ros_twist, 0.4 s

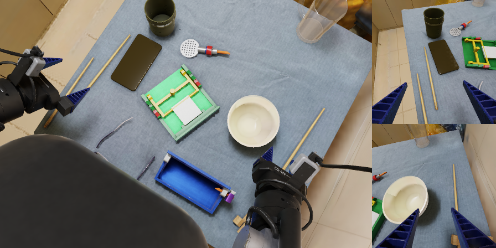R 331 -220 131, 76 10 -64, 0 -99 -16, 58. L 239 313 131, 78 -22 -59, -25 -97 3, 103. Camera 167 -56 904, 14 9 -99, 52 -85 0

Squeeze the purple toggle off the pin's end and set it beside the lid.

right_twist: {linear: {x: -0.053, y: 0.011, z: -0.019}, angular: {x: 0.47, y: 0.39, z: -0.41}}
right_gripper: {position: 0.048}
left_twist: {linear: {x: 0.000, y: 0.000, z: 0.000}, angular: {x: 0.00, y: 0.00, z: 0.00}}
left_gripper: {position: 0.103}
